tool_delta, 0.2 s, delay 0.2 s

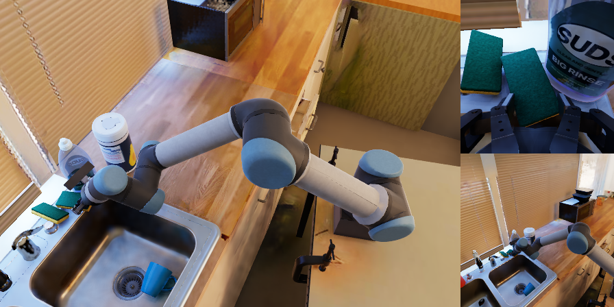R -461 969 644, -55 78 29, 47 0 88, 53. Camera 1268, 0 75 66, 100 0 0

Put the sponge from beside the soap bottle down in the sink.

R507488447500500500460
